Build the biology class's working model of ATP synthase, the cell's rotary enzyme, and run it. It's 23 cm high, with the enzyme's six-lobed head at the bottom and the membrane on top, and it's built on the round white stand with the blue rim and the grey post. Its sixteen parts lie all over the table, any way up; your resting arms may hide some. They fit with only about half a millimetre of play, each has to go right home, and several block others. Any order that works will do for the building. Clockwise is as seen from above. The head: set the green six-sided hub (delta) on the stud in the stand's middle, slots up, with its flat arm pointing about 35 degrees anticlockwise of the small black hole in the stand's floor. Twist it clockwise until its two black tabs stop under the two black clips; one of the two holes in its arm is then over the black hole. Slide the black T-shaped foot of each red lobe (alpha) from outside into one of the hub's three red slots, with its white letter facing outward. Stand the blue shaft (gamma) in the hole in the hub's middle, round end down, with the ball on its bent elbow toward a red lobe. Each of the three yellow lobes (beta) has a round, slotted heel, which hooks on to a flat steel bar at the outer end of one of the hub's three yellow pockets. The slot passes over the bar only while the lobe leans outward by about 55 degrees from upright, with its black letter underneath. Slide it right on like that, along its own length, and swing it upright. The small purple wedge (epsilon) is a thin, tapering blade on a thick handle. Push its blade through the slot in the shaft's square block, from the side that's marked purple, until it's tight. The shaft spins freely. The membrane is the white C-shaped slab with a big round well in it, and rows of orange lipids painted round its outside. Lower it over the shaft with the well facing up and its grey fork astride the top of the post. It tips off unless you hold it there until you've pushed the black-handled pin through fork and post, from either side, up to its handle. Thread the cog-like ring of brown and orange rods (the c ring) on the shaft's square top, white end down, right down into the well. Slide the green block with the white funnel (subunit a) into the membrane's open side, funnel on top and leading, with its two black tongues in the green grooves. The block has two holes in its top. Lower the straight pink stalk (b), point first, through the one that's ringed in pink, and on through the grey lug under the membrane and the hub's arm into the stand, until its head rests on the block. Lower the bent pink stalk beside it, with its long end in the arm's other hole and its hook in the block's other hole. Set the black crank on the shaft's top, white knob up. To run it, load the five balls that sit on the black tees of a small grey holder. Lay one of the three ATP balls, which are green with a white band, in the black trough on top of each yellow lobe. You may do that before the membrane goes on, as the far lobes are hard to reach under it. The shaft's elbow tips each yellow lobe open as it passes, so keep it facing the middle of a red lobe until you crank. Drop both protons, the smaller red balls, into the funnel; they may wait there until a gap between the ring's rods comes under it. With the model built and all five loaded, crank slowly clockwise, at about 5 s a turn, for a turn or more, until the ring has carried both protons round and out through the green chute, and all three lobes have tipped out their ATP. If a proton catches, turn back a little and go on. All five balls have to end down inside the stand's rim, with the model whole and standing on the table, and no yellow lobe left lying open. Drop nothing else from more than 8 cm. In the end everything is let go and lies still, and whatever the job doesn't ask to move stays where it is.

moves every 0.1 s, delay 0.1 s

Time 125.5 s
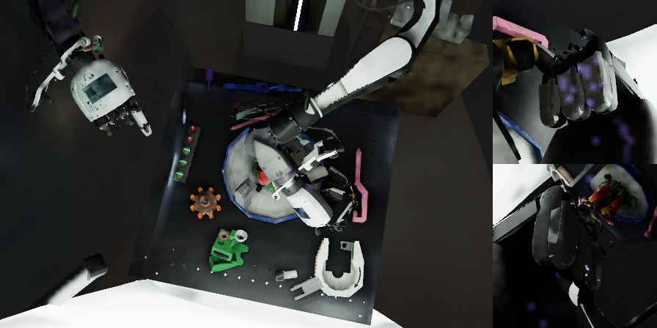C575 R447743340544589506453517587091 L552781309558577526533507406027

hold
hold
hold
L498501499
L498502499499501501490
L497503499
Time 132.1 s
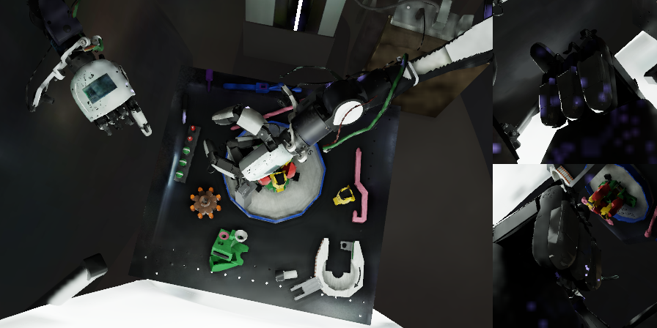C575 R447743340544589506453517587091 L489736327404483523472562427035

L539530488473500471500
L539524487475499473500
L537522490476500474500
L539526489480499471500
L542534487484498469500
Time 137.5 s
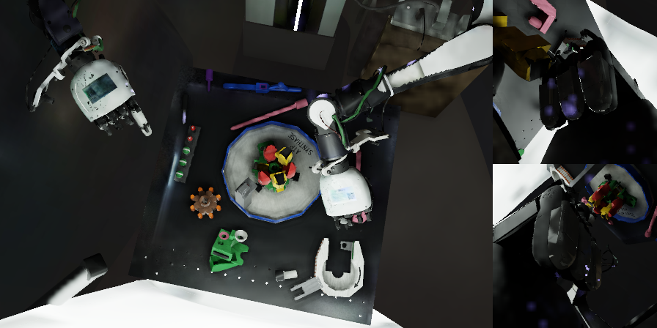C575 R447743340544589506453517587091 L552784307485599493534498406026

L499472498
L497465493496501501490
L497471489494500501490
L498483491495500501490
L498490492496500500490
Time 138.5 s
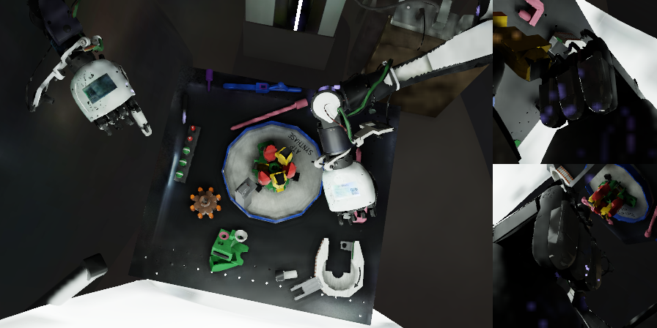C575 R447743340544589506453517587091 L552776308485599494534499406026

L499497498
hold
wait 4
R507491493496498500500 L514501500501503492490
R514482487492495499500 L527502500503506483490
R533480472491487503500 L539501502505510473490
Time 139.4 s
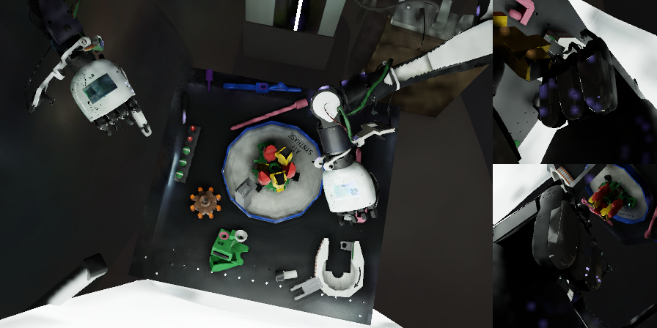C575 R448741339544590505452519586091 L554775307492600494530496405026

R547484462493480509500 L547500504506513466490
R559492455497475514500 L530497511506518466490
R568497454500473517500 L510496518507522468490
R572505456502474520500 L489495525507527471490
R576509460503474521500 L475495528507531473490
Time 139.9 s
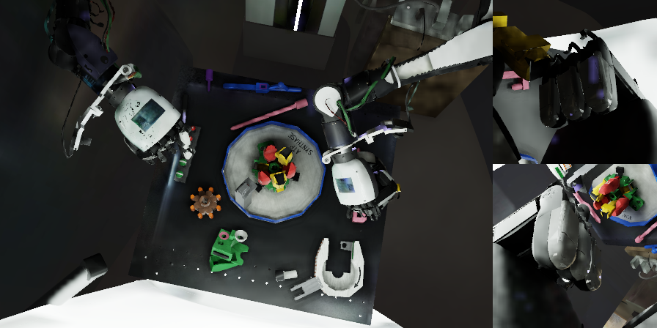C575 R469739321520597512423508564091 L569771311551586494494497400026

R577516467505476520500 L468493531506532473490
R577522472506477520500 L467491531505532473490
R574532480507479520500 L459491533503531477490
R572538486508481520500 L452492535502531481490
R557537494508486515500 L444499532502524495490
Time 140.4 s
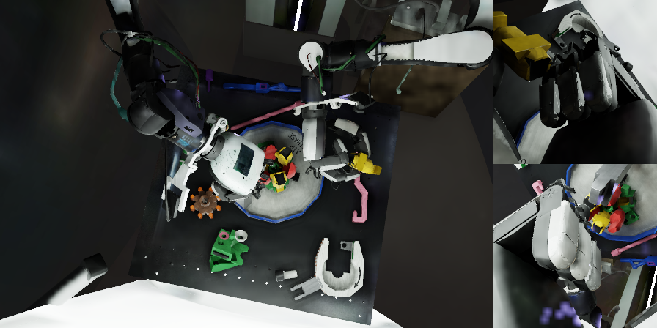C575 R496751309483596523410475537091 L553764324574556463447515417026

R543533498507491511500 L440507528503517508490
R525519500504495505500 L442507523504512512490
R511508499502498502500 L446505520503510513490
R503501500 L450503519503509512490
L454503519503508511490
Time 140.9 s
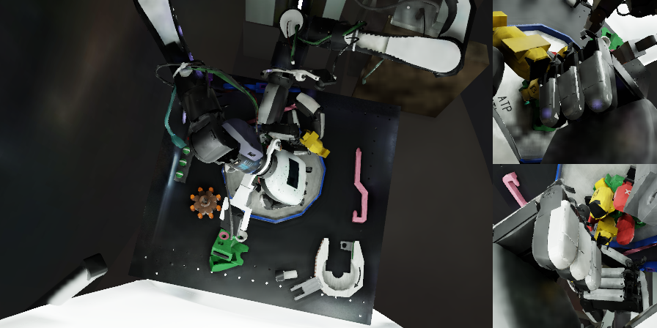C575 R507760309472592528410465526091 L531766333557568453431509429026

L458502518503507510490
L461501516503506509490
L463504512502504506490
L463506509501502505490
L464511504500499502490
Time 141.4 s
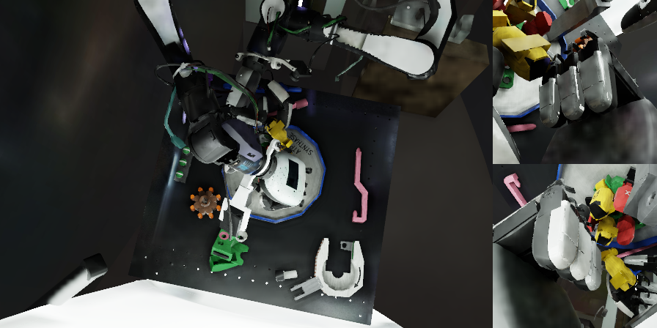C575 R507760309472592528410465527091 L513767339543576452425502434026

L464513501499498500490
L466517496499494498490
L467523493500490498490
L474523488500486497490
L480519483499484497490
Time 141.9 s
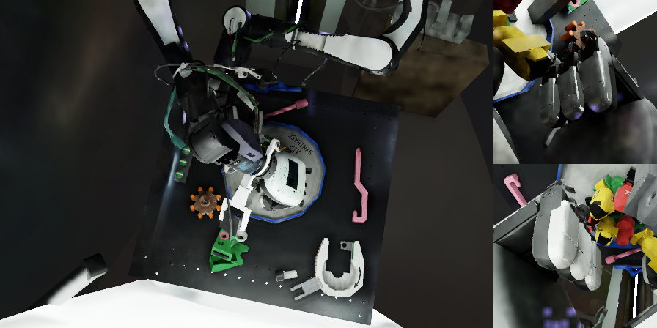C575 R507760309472592528410465527091 L500774336549575456432502426026

L487515483498482497490
L491513484497482497490
L495510489497482498490
L497508492497482498490
L498505497498486499490
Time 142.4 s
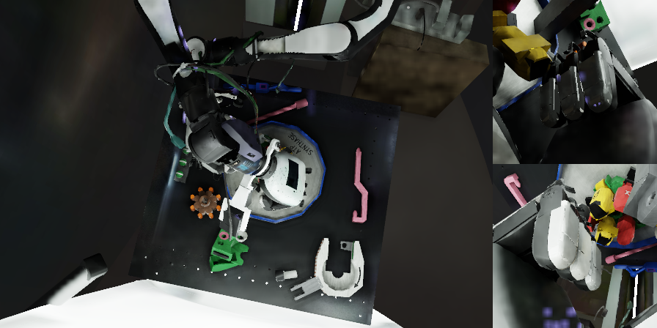C575 R507760309472592528410465527091 L497781328564571470457501410026

L498503500499490500490
L499501502500495500490
L499501502
hold
hold
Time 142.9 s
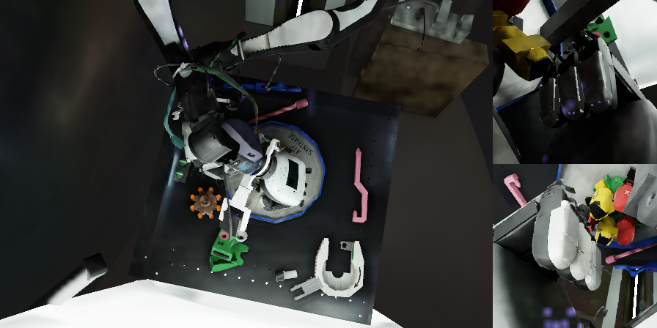C575 R507760309472592528410465527091 L496782327567570477468500405026

hold
L500500501501500501490
L500500502502501502490
L502501500
L504501498
L506502497
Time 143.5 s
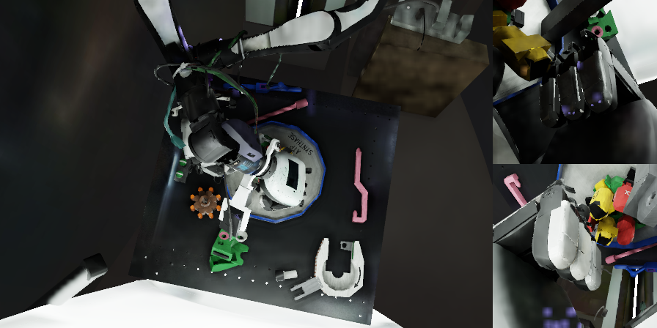C575 R507760309472592528410465527091 L496782328565572477466501406026

L507503497
L506504499
L506505499
L506505499
L507505499
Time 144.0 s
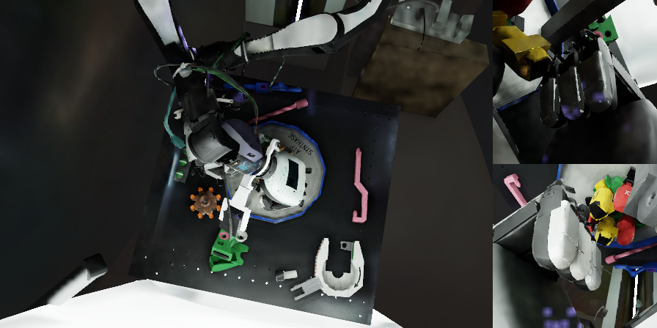C575 R507760309472592528410465527091 L497783327565572477467500406026

L507505499
L508505499
L507505499
L506505499
L506504499
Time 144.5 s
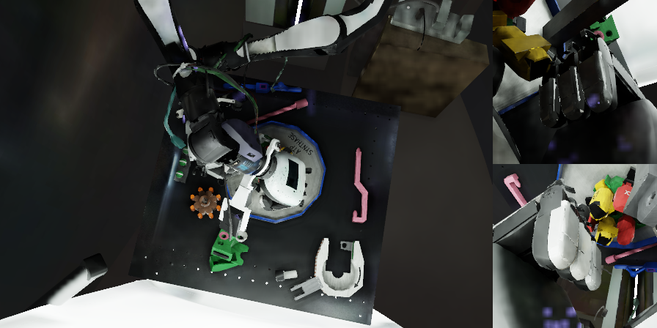C575 R507760309472592528410465527091 L498783327565572476466500406026

L506504499
L506505499
L503503500
hold
hold
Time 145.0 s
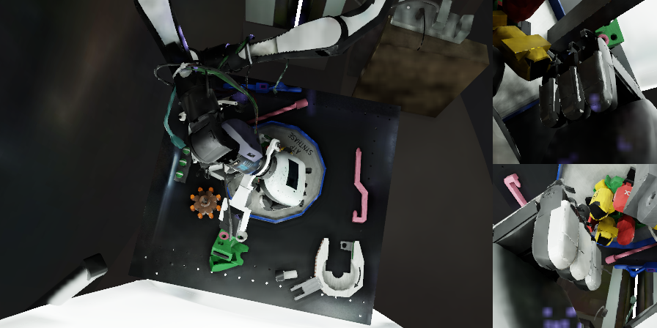C575 R507760309472592528410465527091 L499784327565572477467500406026

R502491499
R503481498
R505474497
R506473497
R505484498
R503494499
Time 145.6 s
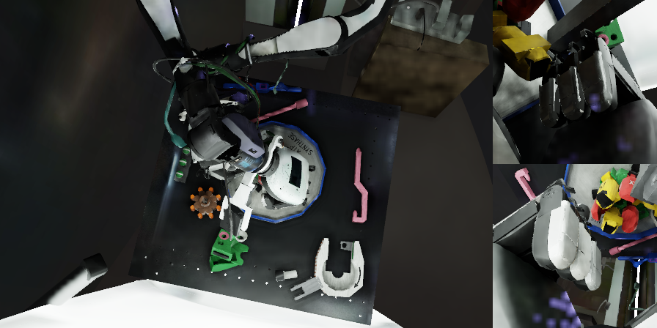C575 R508751308473592528410465527091 L499784327565572477467500406026

hold
hold
hold
L501499500501500506490
L502498500502499513490
L504497498504499516490
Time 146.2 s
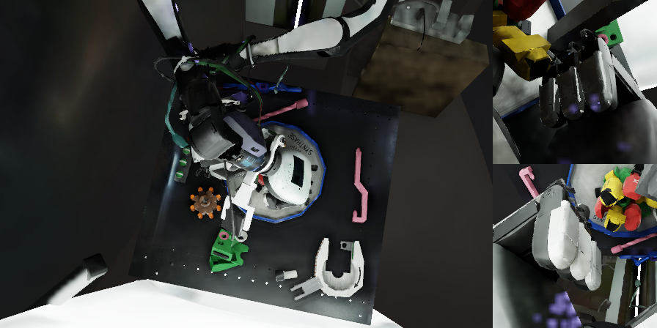C575 R509750308473592527410465527091 L499784327562575478467499406026

L505497498505500517490
L505497498504501517490
L505497498504501517490
L506498497504501516490
L505498498505501517490
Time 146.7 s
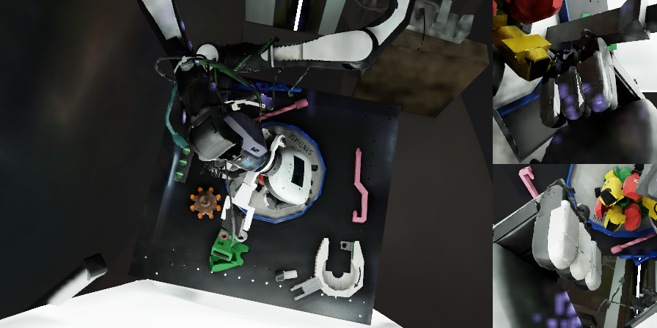C575 R509750308473592527410465527091 L501782327536592484469495405026

L505499498505501517490
L505499498505501517490
L505499498503501512490
L503500499502501508490
L502501499501501503490
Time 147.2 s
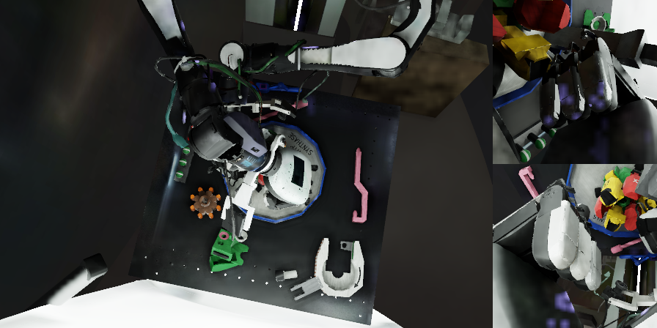C575 R509750308473592527410465527091 L503781326515598489470494405026

hold
hold
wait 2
L500501500500500500521
L500500501500500500521
L499500501500500500517
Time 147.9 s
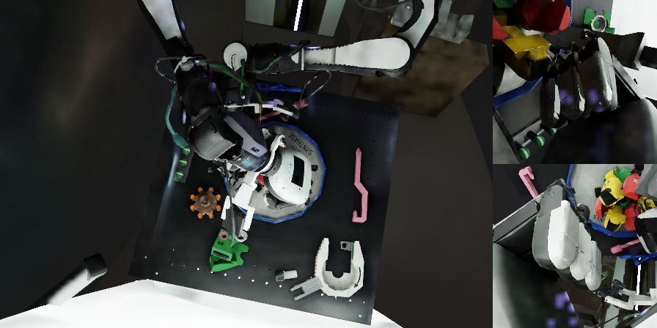C575 R509750308473592527410465527091 L503781326513599489469494405028

L500499500500499500510
L500498500499499500507
L499498500499500500506
L499499500500500500505
hold
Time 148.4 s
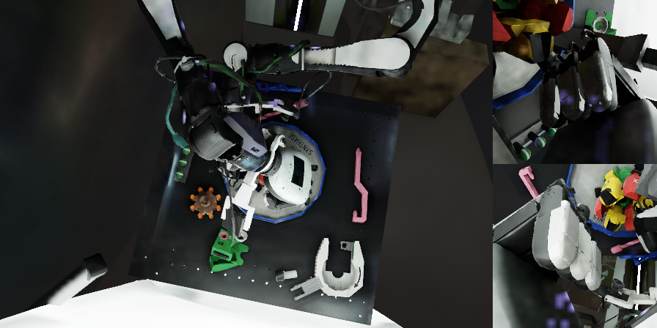C575 R509750308473592527410465527091 L503782327513599489469494405037

hold
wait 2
R489502494494504500460
R479504488488507500460
R458509485481513498460
R440513484477519497461
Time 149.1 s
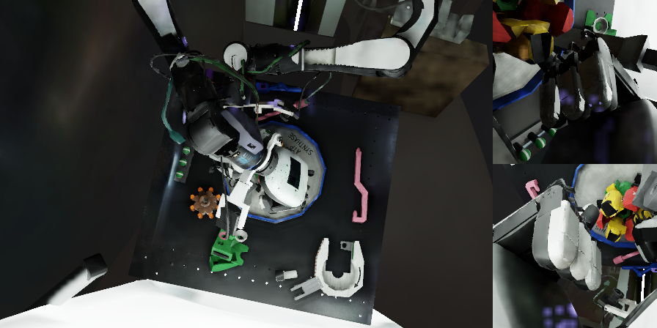C575 R506750305474595519412469535061 L503782326513599489470494405037

R430512493478521497472
R429510500479521497485
R432508515481521496500
R433509527482522495500
R441519540491521494500
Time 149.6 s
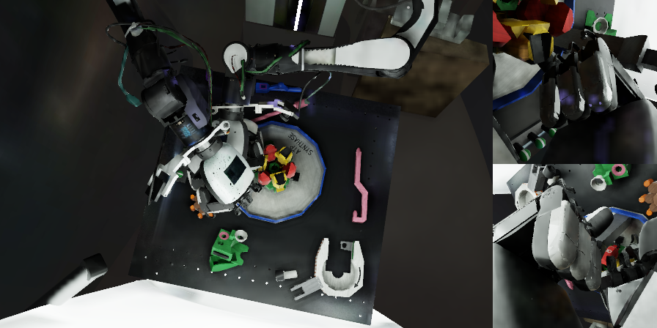C575 R479756304483598489429495570028 L503782326513599490470494405037

R445528547499521494500
R452538557509518495500
R457544563515516496500
R461533557510519493500 L496498502
R461519546502523492500 L492495503
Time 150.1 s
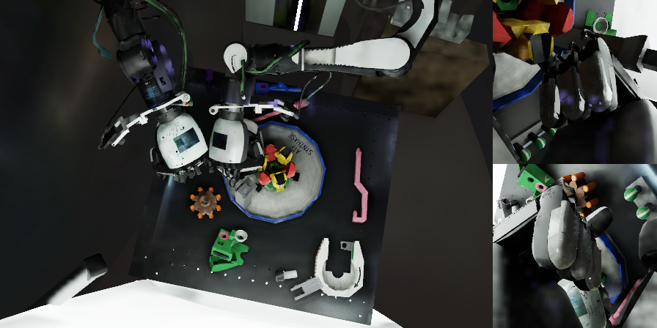C575 R462772327492600504450493586028 L503782326514599490470494405037

R463510549500524491500 L485490506
R466509557503524490500 L478485507
R469503564504522492500 L486467503498504503500
R472494563503523492500 L496451500498507505500
R501498547502516488500 L517444495501508502500
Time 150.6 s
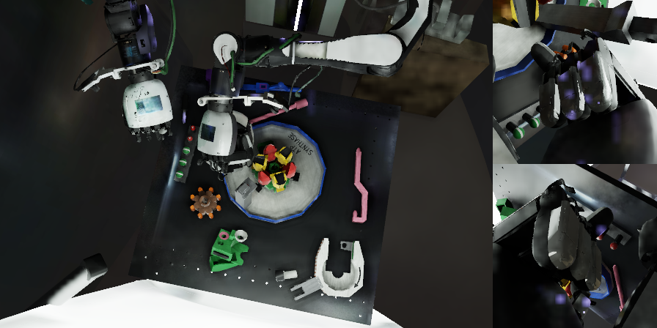C575 R451778352516598508485494599028 L497774329512599490466494406037

R529507532501508486500 L535446489503507498500
R547515519501502485500 L548460488506505494500
R551519517503500484500 L554472489508504492500
R550518515503499484500 L561488491513503489500
R549515514502499485500 L566498492517503487500
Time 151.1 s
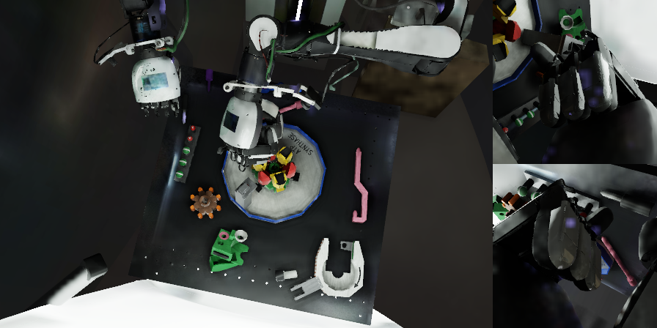C575 R464781364539592507496494600028 L513755327522598497454508412037

R552513516503500484500 L569505494522502488500
R556512517503501482500 L569509495524502489500
R557508517503503480500 L568509497526505496500
R558505517503504478500 L568510501529506502500
R547500511501507480500 L563505501527507514500
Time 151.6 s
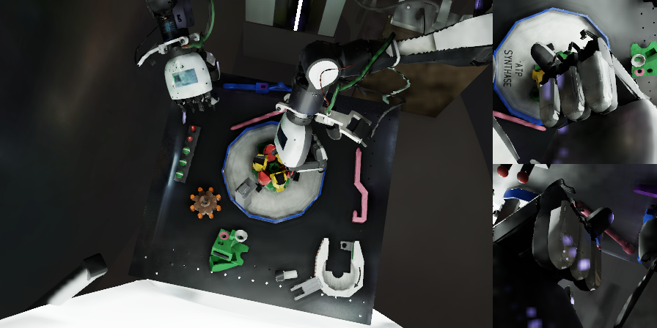C575 R489786371566575508498492600028 L545760329544583533444555438037

R537496505499510483500 L558501500524506523500
R521497502499507490500 L547492494513502533500
R511499502500502495500 L541485488506497537500
R504500502 L537474479496492539500
L538469474490487538500
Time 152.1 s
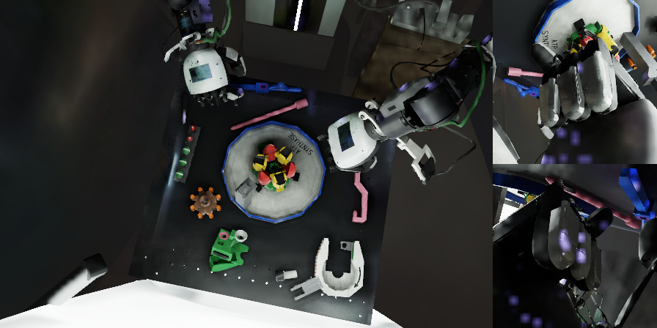C575 R498785372577564501505492600028 L560756328513587547414534461037

L544467469486483533500
L551468467485480528500
L546481473489482517500
L538494482495486509500
L522501491498493502500
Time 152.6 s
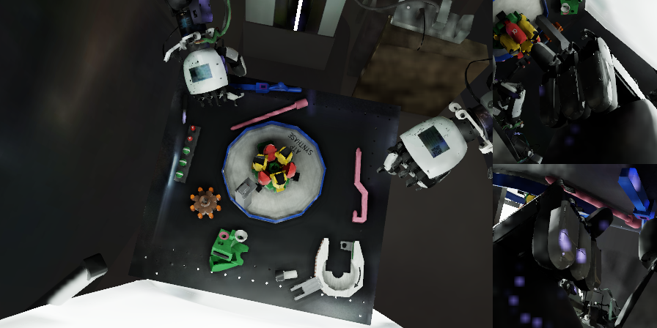C575 R498785372577564501505492600028 L576742314463590524421483441037

L509502498
L502501500
hold
hold
R500506500499500500500
R501511500498500500500
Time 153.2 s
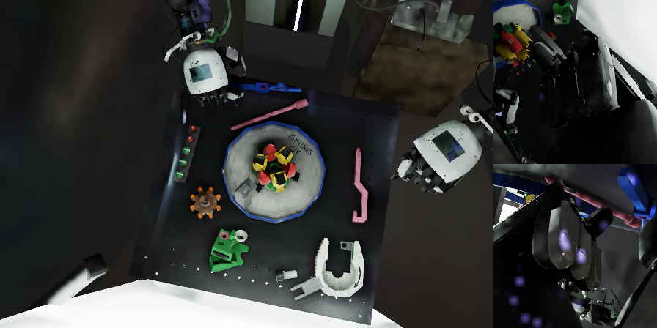C575 R498785372577564501505493600028 L580743313461589522423482438037

R501510500
R502510500499500500500
R501510499
R501510500498500500500
R501509500
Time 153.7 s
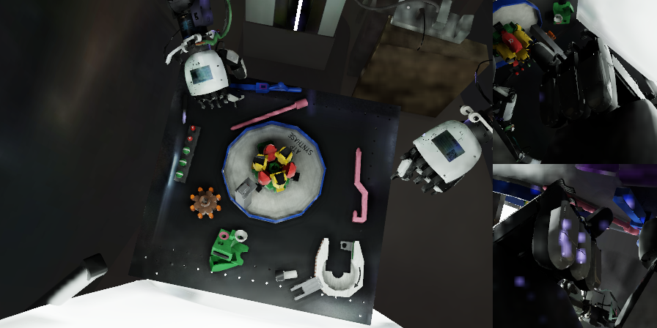C575 R498789372577564499506495600028 L580743313461589522423482438037

R502509500
R501507500
R501505500499500500500
R500505500499500500483
R500506500500500501483
